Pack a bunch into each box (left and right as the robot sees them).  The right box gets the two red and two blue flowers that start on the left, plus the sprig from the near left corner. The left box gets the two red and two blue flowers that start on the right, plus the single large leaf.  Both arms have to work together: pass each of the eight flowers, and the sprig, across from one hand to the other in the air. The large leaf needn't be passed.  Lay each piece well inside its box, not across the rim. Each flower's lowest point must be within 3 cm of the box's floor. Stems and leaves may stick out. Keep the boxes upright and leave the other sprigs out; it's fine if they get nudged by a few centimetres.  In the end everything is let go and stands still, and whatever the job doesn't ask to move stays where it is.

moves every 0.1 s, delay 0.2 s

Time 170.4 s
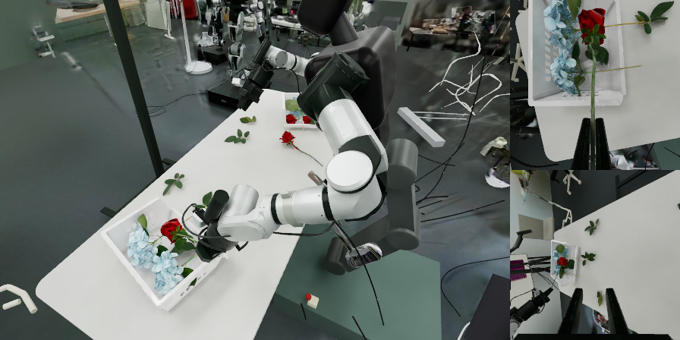C541 R485635506447577465542560568031e571610553 L468675356463592515569516570004e547586338

L499504504
L499500503
L499500503
L499500503
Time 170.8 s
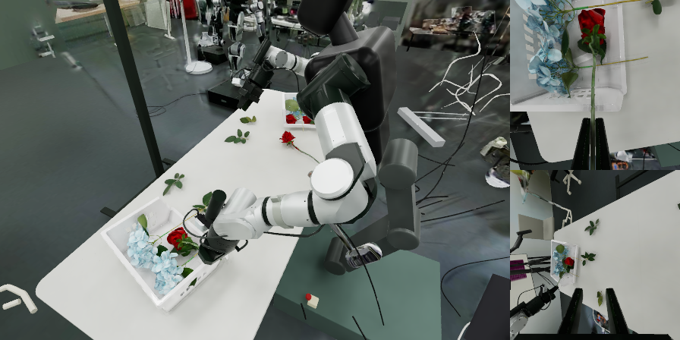C541 R485635506447577465542560568031e571610553 L468682358467594511571517569004e542590339

L499500503
L500500503
L500500502
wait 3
L500498501501500500529
L501497500501500500529
L505485497500500500520
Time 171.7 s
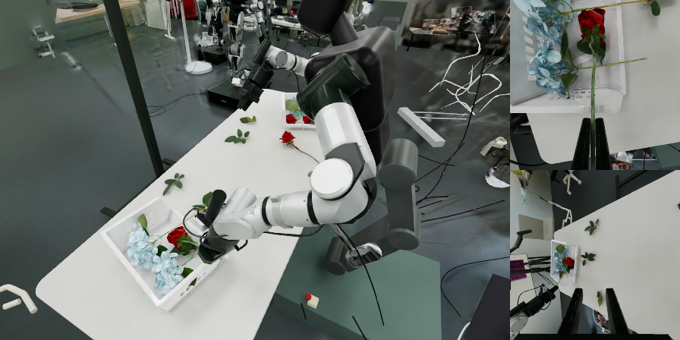C541 R485635506447577465542560568031e571610553 L468682359467594512571517568008e542590339

L510475495
L507458495
L503446496
L499464498
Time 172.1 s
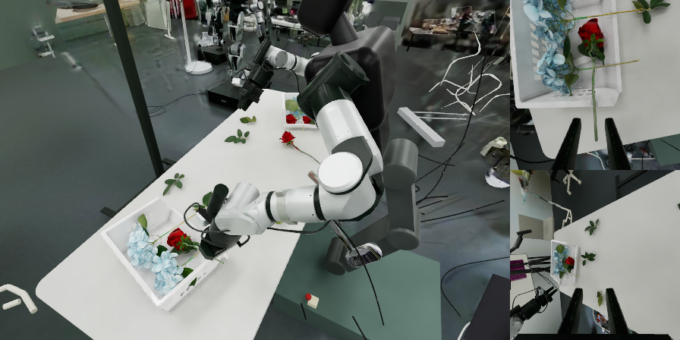C541 R485635506447577465542560568031e571610553 L470674359467594513571516568031e545585338

L500489498
L502500498
hold
hold
